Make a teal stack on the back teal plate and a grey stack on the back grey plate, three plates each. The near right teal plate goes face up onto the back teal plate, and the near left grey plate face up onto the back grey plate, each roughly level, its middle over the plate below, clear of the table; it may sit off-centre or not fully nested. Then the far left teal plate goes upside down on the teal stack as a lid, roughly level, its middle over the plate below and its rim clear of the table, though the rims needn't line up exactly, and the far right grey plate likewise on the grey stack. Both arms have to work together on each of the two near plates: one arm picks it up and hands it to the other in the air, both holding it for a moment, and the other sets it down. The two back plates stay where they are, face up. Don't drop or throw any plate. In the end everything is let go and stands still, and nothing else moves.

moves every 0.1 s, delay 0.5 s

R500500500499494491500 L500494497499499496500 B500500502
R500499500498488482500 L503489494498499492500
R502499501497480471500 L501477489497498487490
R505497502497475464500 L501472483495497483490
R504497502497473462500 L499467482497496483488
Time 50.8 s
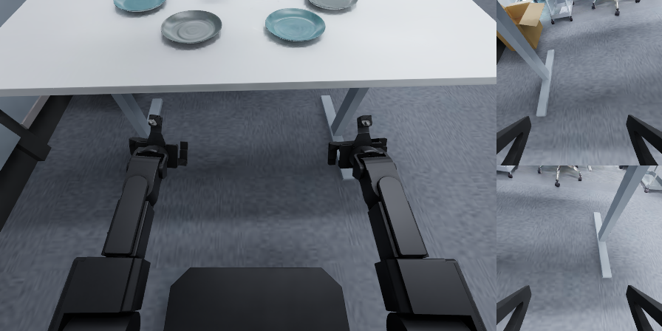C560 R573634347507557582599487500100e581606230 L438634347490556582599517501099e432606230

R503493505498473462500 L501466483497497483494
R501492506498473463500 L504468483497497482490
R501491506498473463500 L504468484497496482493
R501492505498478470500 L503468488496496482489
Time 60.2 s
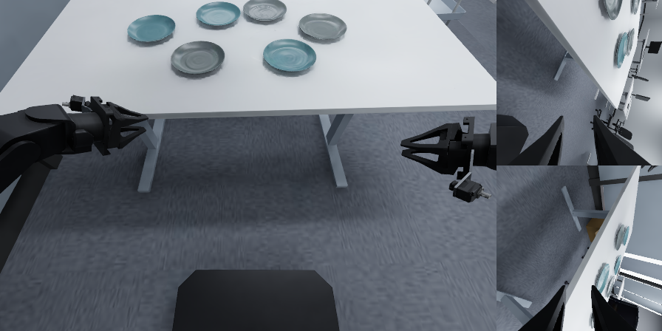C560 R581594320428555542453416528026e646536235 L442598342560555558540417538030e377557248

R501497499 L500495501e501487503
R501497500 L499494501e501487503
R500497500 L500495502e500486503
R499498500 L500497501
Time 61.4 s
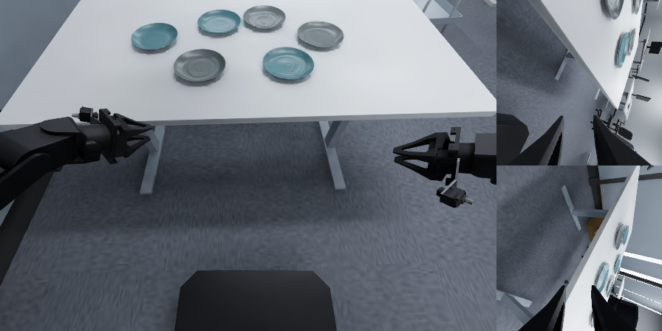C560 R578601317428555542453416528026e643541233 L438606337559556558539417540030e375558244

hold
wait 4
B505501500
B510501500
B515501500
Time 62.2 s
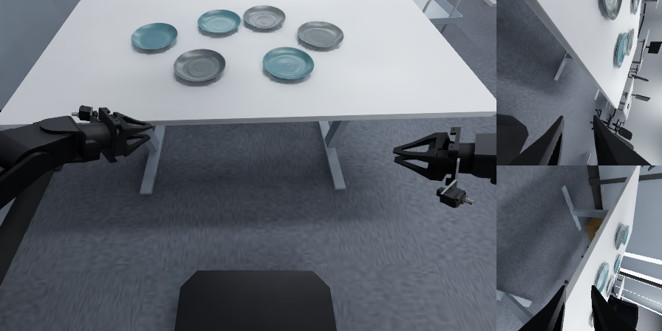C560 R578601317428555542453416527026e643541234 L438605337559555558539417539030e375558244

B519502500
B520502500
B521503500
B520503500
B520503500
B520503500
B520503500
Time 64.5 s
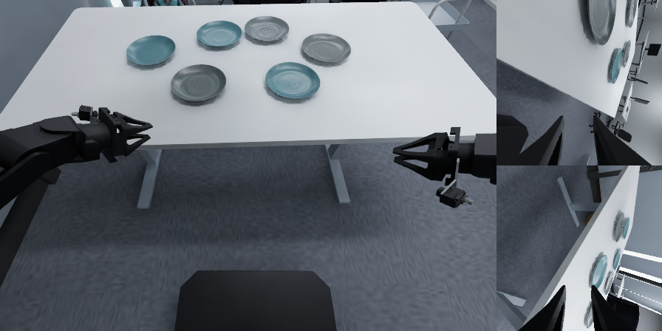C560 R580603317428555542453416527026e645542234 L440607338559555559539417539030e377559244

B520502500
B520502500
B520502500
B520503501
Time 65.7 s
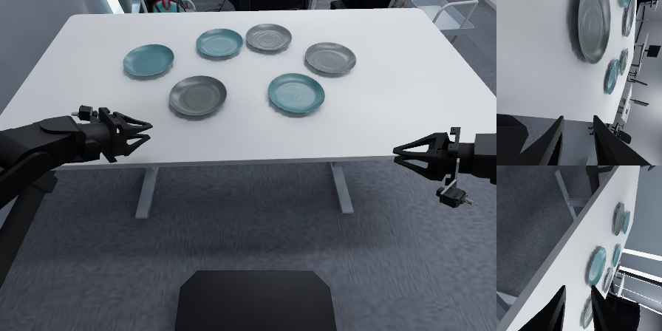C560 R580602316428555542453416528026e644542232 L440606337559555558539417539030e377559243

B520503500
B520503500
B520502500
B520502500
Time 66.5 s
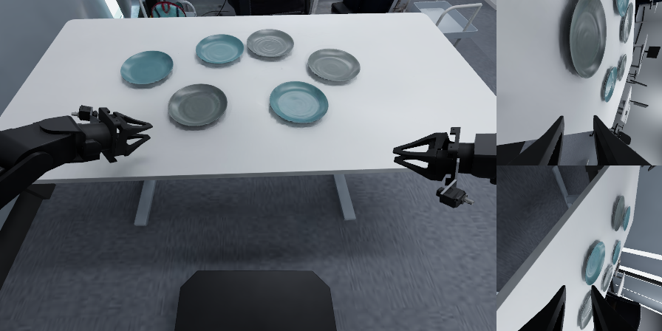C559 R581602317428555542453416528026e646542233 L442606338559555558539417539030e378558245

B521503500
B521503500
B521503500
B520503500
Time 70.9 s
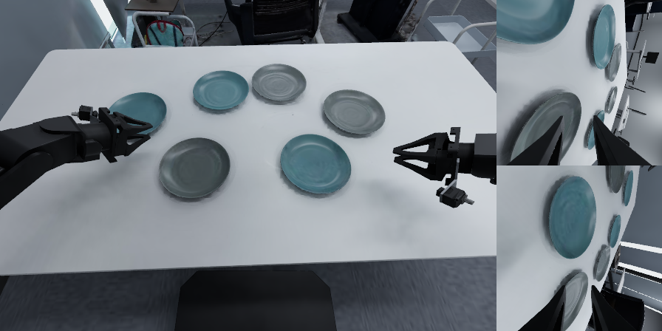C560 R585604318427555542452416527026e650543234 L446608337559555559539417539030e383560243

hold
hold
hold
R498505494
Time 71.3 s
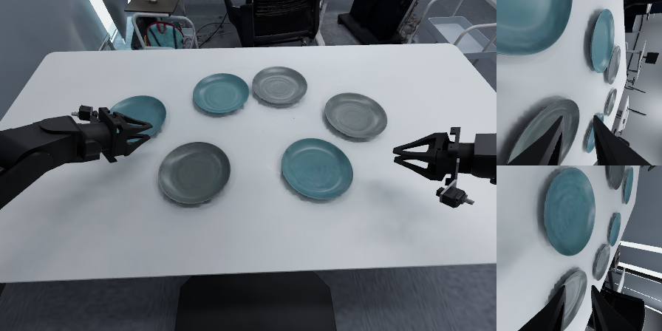C561 R580602311429555544453416529026e642542226 L441606335561555557540417538030e375559244

R495511488
R491521478
R487523474
R485520476
R488511484
R489509491
R489510495
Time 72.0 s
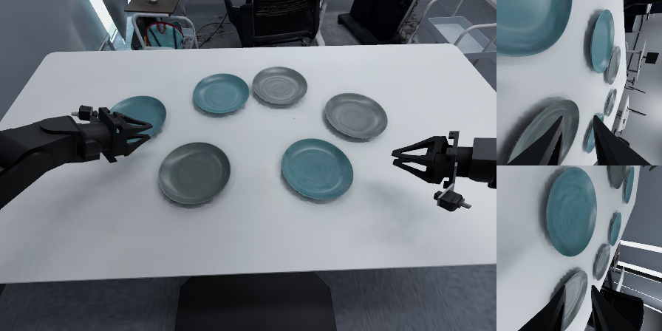C561 R580606308430555545453416528026e642543225 L441606335561555557540417538030e375559244

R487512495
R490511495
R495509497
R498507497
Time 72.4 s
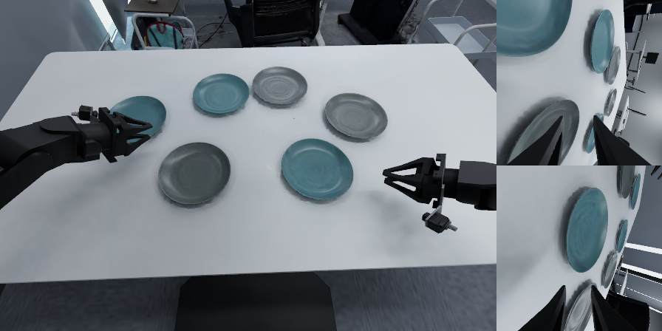C561 R576612303430556544452417529026e641545223 L441606335561555557540417538030e375559244

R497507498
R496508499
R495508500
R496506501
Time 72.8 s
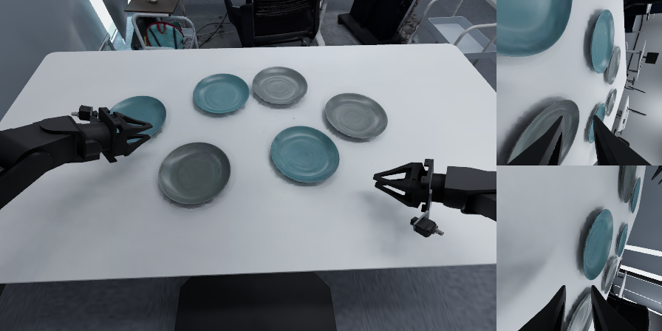C561 R572615302429555544453416528026e640549224 L441606335561555557540417538030e375559244

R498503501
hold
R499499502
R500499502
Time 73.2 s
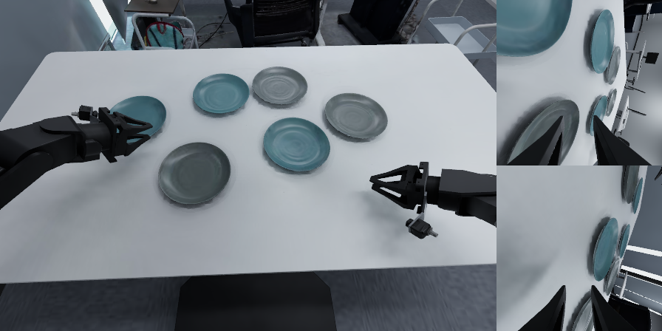C561 R571618301428555543453416528026e639551224 L441606335561555557540417538030e375559244

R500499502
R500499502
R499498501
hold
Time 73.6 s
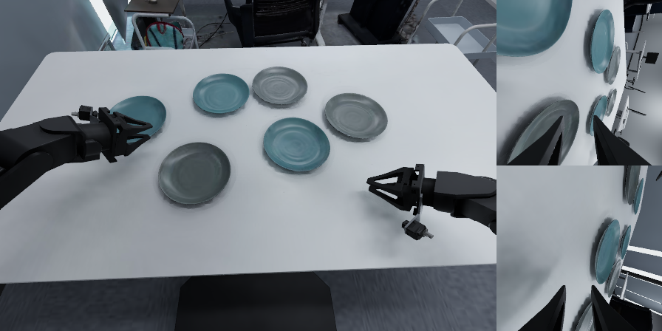C561 R571619302428555543454416529026e639552224 L441606335561555557540417538030e375559244

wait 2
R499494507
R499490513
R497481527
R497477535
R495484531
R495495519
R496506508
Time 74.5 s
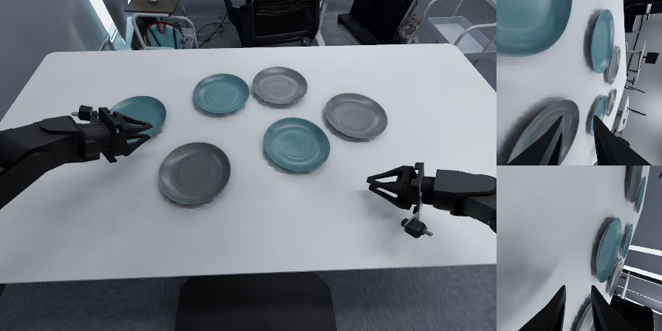C561 R571618304429556543452417529026e639553226 L441606335561555557540417538030e375559244

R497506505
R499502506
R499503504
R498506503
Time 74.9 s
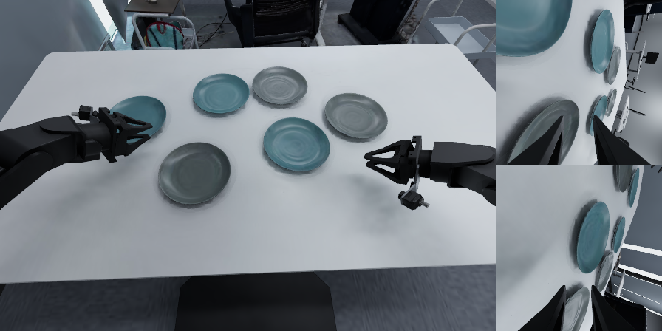C561 R569612315429554544453416528026e637555231 L441606335561555557540417538030e375559244

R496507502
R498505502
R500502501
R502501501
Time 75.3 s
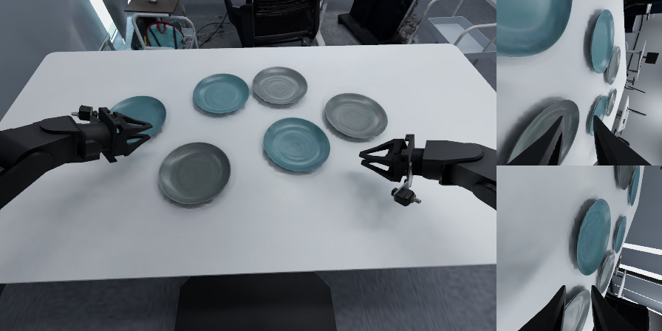C561 R568614317429554544453416528026e636558232 L441606335561555557540417538030e375559244

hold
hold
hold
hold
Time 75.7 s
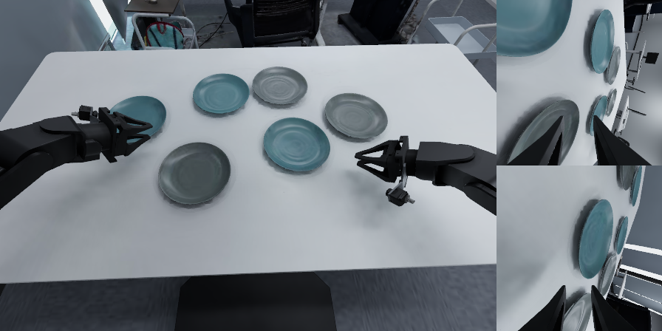C561 R567616317428554544454416528026e635559233 L441606335561555557540417538030e375559244

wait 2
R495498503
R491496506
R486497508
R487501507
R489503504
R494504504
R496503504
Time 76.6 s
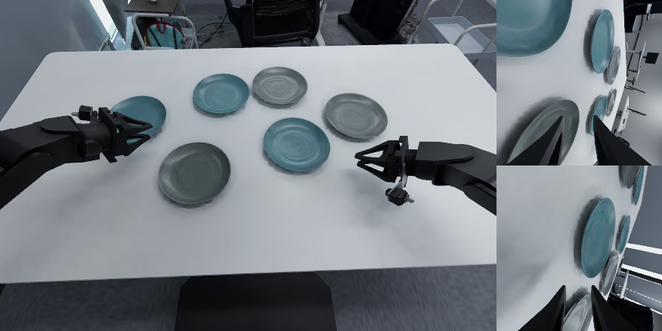C561 R566616318429555544453417529026e634560234 L441606335561555557540417538030e375559244

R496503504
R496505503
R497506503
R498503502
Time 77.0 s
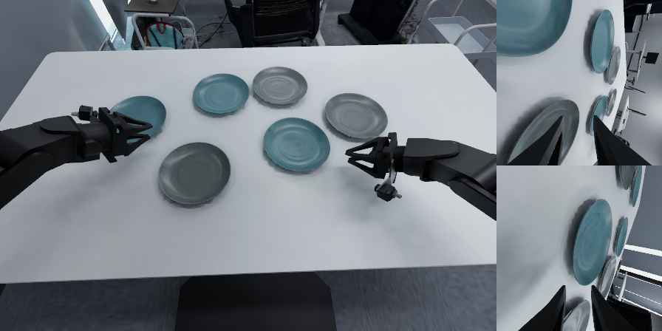C561 R562617320428555543453416528026e632563236 L441606335561555557540417538030e375559244

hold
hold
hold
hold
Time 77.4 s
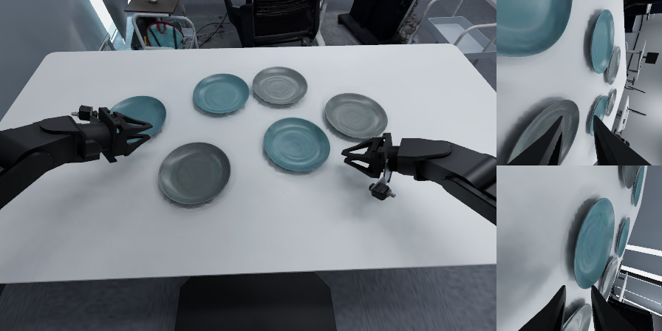C561 R560619321428555543453416529026e631565238 L441606335561555557540417538030e375559244

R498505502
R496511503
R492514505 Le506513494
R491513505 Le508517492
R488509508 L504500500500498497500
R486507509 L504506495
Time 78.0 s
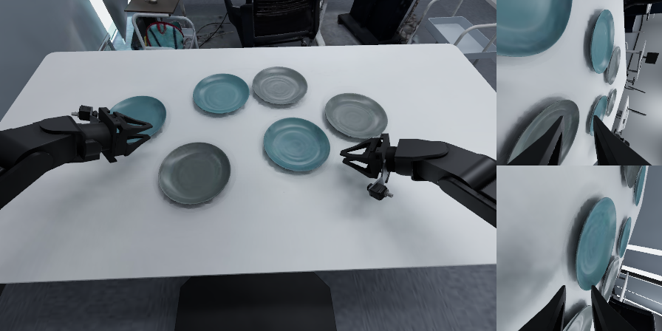C561 R560620322429555543453416528026e630566238 L441606335561555557540417538030e375559243

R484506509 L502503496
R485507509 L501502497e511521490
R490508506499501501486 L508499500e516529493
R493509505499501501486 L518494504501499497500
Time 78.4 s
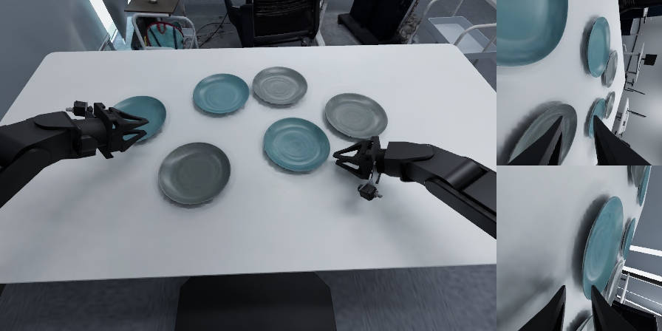C561 R557625324429555543453416529026e627570241 L440605337560554559540416537030e376562242

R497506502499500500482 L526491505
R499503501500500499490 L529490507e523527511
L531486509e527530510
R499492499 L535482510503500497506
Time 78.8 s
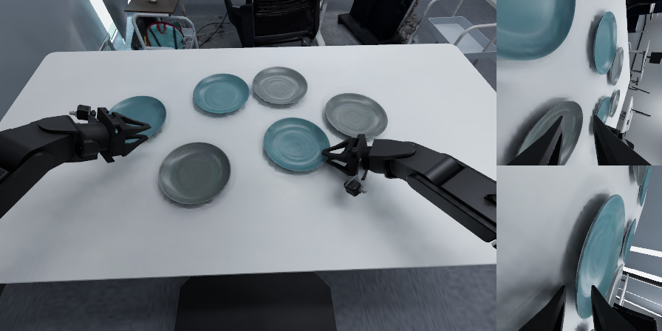C561 R551627328428554544454416528019e623573244 L441607336560555558539417539030e379566241

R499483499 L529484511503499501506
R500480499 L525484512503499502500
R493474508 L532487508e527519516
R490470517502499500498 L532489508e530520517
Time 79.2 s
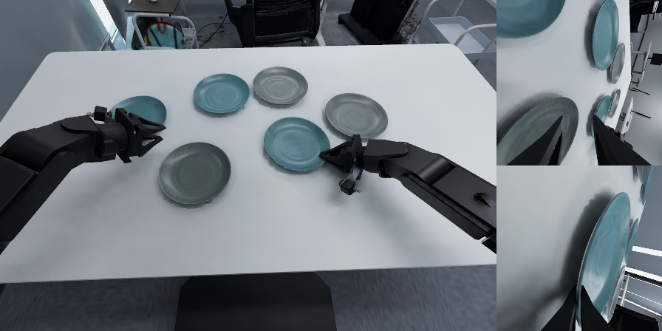C561 R550629329428554544454416528004e622574246 L454607335561556556540417539030e385575243

R486468520503498502498 L532486508502501498500
R477475521502497503498 L525484511503500500506
R469485521501496502498 L521490511502499502506
R467489525501496502498 L528490509
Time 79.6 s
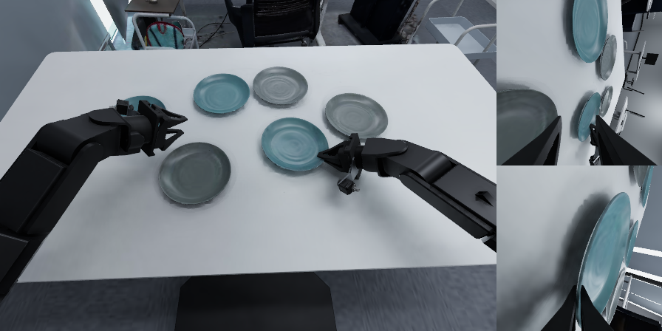C561 R548626328429557542453418532004e621574247 L464605337558557557542418539035e394582248

R481491518 L517491507
R487493518 L509496509
R486496518499499499498 L504501511
R480493520 L507503510
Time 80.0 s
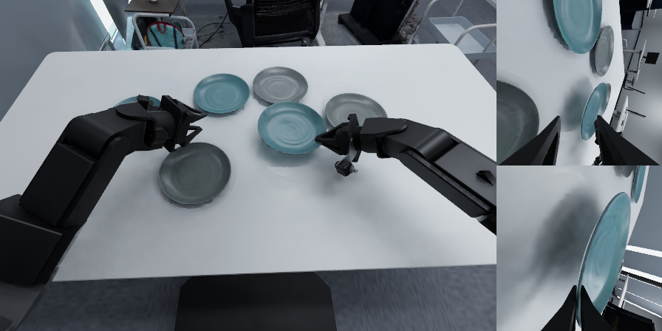C561 R542618337428555541452417529004e619572254 L477602339560555557540417539039e403588253

R481489518502498501498 L504504510
R488493513 L501502510
R492498510 L498502509
R492497508500499501498 L498501509
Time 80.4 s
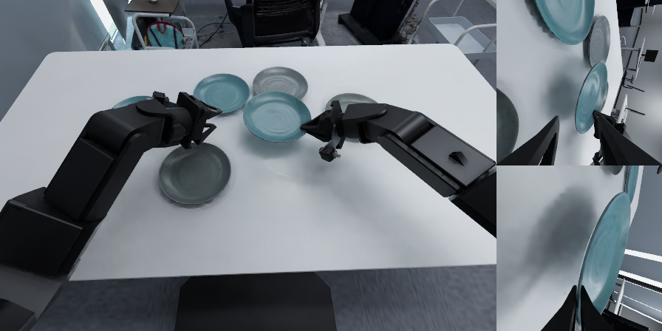C561 R535617345427556540452417528004e613574263 L484602340561555557540416537040e408590257

R492495507 L497501509
R494494507 L497500508
R494494507 L496500508
R493495506500499500498 L496500508
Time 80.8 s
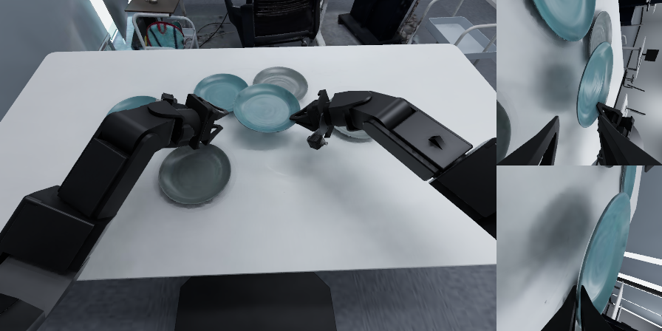C561 R530614350426555539452417526004e608573269 L487604341562555557540416538040e410590258

R493495506 L497501508
R495495504 L497499508
R498496502 L496498507
R499497501 L495497507
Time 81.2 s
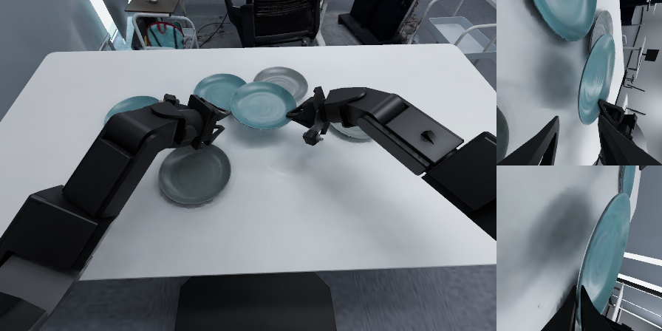C561 R527614353426555539452416526004e605573272 L487605341561555557540416537040e411591258

R499497501 L495497507
R499497500 L495497507
R499497500 L497496505
R499497500 L497498503
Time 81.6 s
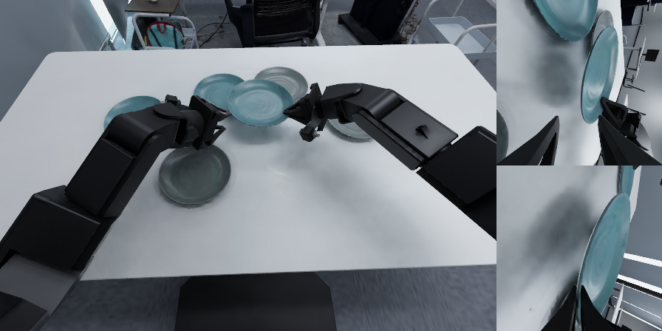C561 R526613354426555538451417526004e604573273 L488606342561555557540416538040e411591259

R499498501 L497499502
R499498500 L498499501
R499498500
hold
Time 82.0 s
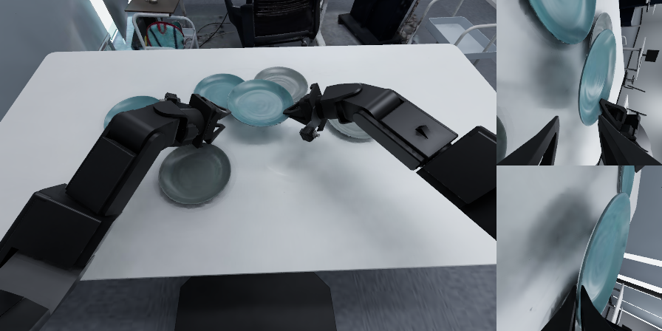C561 R526613354426555538451417526004e604573273 L487605343561555557541416537040e411591259

hold
hold
L506503503
L511508507
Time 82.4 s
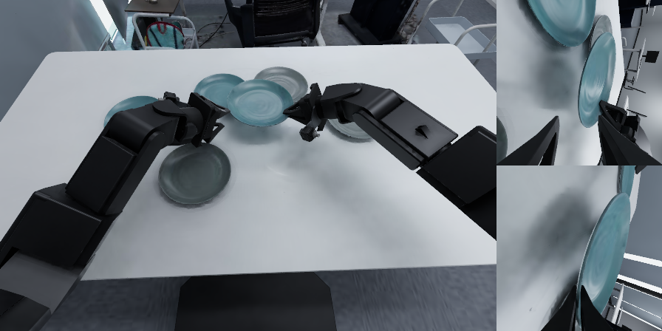C561 R526613354426555538451417526004e604573273 L487605343560555558540417537040e412591260

L514512509498500501496
L514513507
L512510506
L509511504
L507509504
L506507503
L506505503500500501494
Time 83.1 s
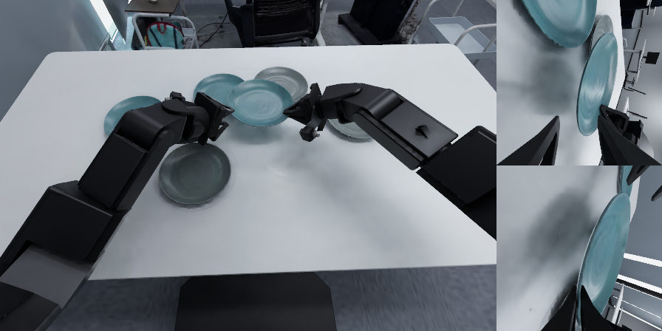C561 R526613354426555538451417526004e604573273 L491608347559556558541417538036e415592262

L505506503499500501494
L506506503
L505505503
L504504501500501501470
